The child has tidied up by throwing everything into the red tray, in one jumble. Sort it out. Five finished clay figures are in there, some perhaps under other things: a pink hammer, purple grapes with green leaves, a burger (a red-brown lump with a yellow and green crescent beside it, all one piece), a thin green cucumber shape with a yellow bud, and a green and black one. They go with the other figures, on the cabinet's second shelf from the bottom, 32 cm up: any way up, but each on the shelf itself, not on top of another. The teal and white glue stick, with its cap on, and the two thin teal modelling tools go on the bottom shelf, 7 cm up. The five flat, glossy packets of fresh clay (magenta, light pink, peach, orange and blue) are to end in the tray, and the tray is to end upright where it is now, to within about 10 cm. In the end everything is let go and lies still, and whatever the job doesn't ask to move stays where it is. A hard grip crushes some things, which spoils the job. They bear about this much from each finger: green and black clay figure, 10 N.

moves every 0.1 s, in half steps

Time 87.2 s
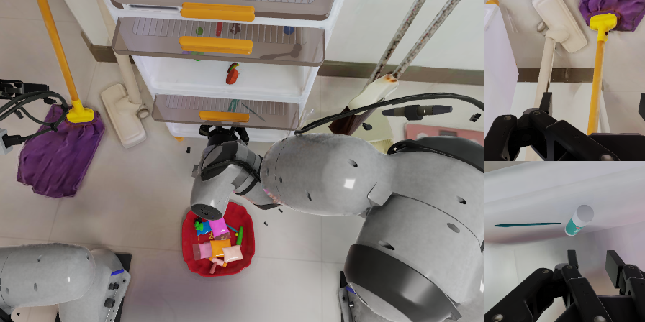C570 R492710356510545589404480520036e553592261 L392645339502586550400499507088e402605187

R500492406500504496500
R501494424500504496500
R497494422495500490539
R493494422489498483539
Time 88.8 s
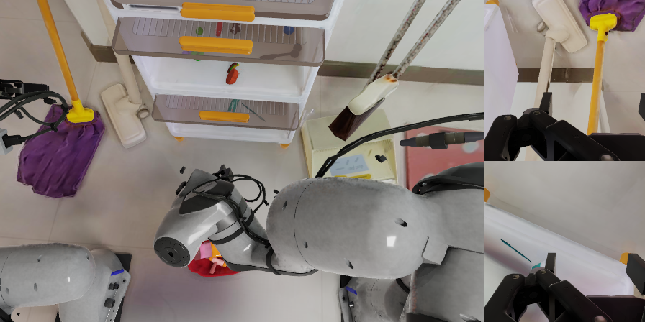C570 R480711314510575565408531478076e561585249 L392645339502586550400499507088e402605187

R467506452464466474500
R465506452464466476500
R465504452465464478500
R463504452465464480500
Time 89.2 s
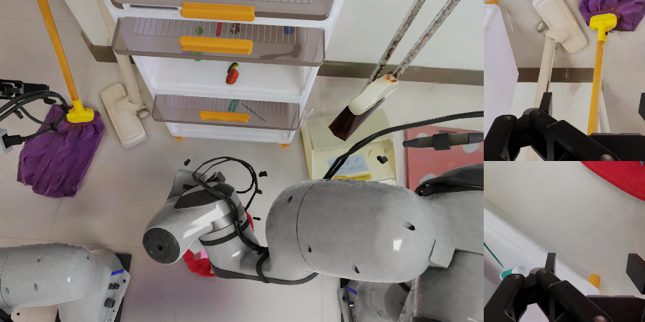C570 R476711306509584553419537455076e561584249 L392645339502586550400499507088e402605187

R465504452465464480500
R463506450465462482500
R463506450465462484500
R463506450463460486500
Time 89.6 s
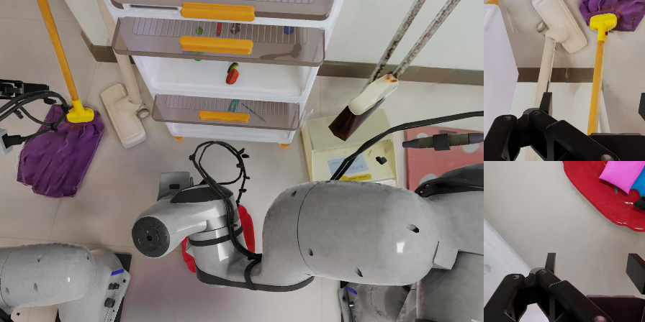C570 R473712298508591540434535434076e562584249 L392645339502586550400499507088e402605187

R463508450463460486500
R461508450463460488500
R459510450463460490500
R463524454469466492500
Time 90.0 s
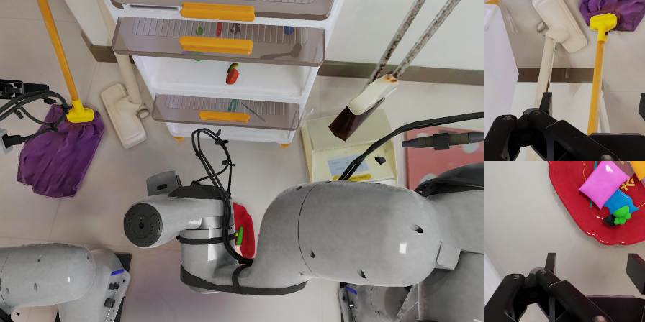C570 R469711290507596527453527416076e561584249 L392645339502586550400499507088e402605187

R468534462476474493500
R472542468480482495500
R472542474482488497500
R475534484486494499500
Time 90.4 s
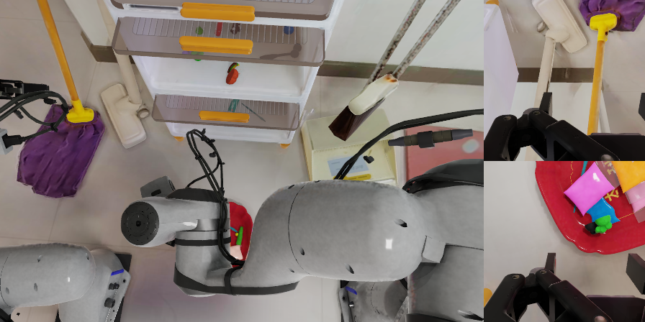C570 R467715285507598521464522409076e559585250 L392645339502586550400499507088e402605187

R475530490490498501500
R477526491492502502500
R480526493492504502500
R482528493492504502500
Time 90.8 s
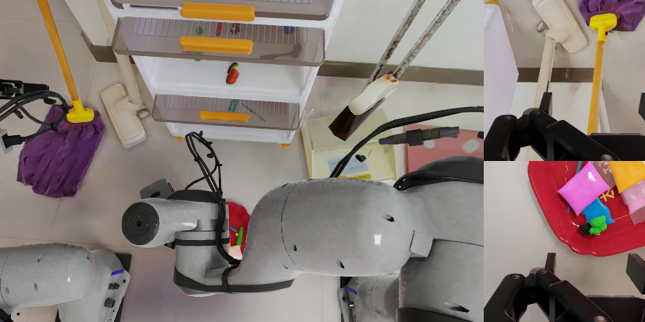C570 R467718284507598519466520408076e558586252 L392645339502586550400499507088e402605187

R484530493494504500500
R484526495494504500500
R484522497496504500500
R484516499496504502500
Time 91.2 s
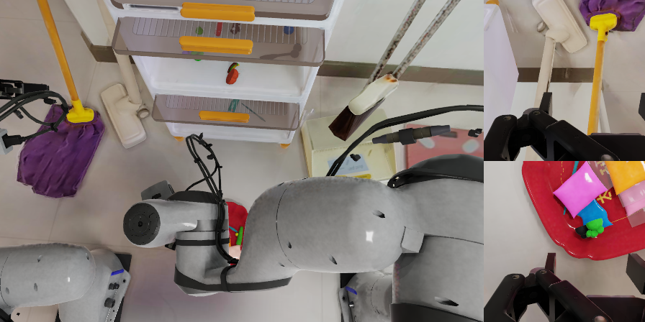C570 R467720283507598518466519408076e557587252 L392645339502586550400499507088e402605187

R482512499496504502500
R484510501
R484510501
R486510501
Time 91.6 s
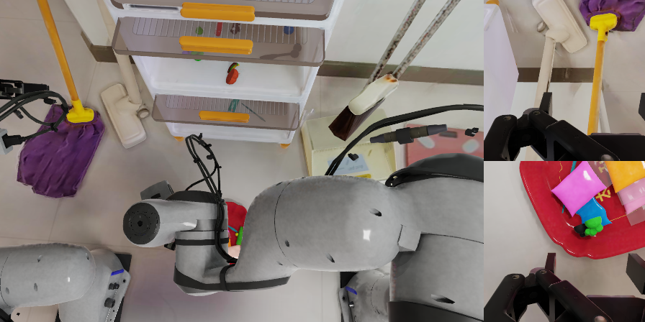C570 R466721283506598517466518408076e556588253 L392645339502586550400499507088e402605187

R488508501
R492504500
R496502498
hold
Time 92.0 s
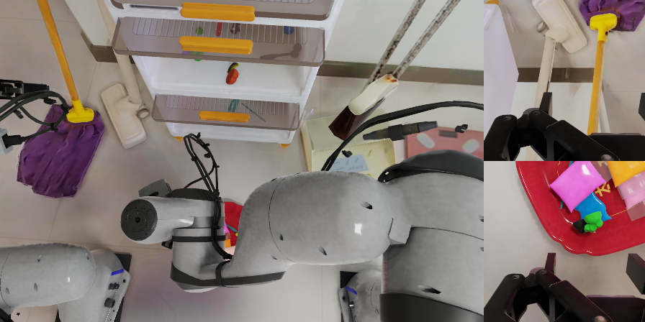C570 R464722284506598516465517408076e555589254 L392645339502586550400499507088e402605187

R502498496
R504496496
R504496498
R504496500
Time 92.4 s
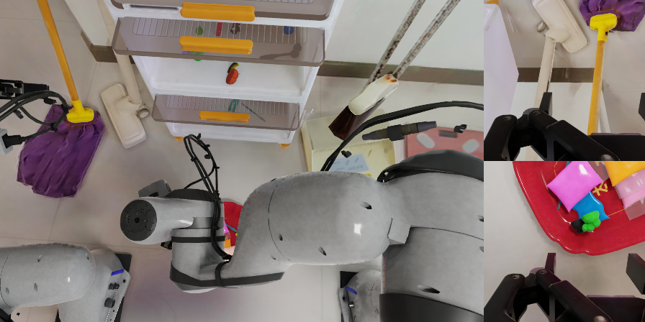C570 R464722283506599516464517408076e555589254 L392645339502586550400499507088e402605187

R504496500
R504496500
R504496500
R504496500
R516512499500500500484
R526528496500500500484
R536548496498500500486
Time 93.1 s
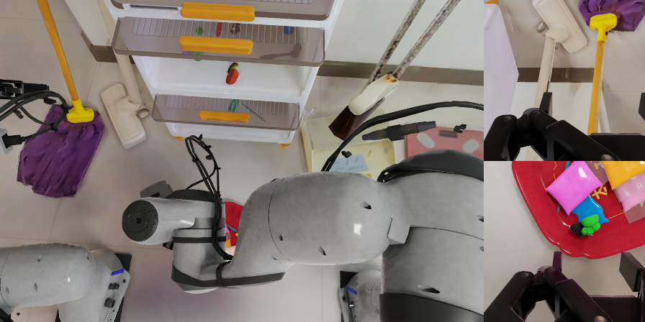C570 R465724283507599515464517408062e555589255 L392645339502586550400499507088e402605187

R538560498
R530552502
R518552507500498502494
R509548509502498502494
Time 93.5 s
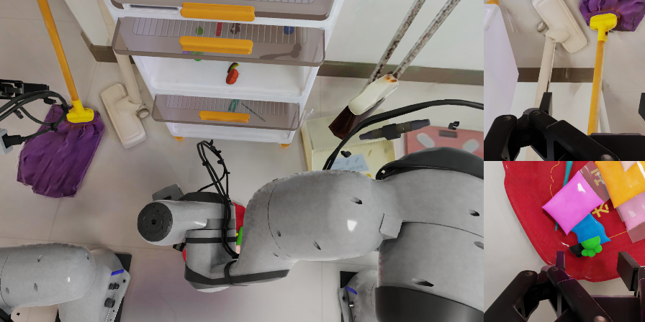C570 R470730282507599514464515408056e554589256 L392645339502586550400499507088e402605187

R503544512502498502495
R501542512
R501538510
R499536510
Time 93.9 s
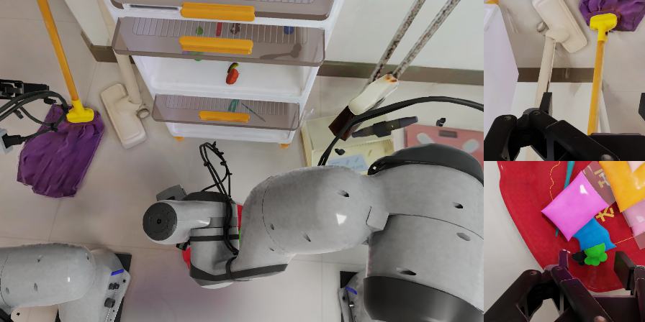C570 R471734283507599513463515408053e552591258 L392645339502586550400499507088e402605187

R497528508
R497526508
R497526508
R497528508
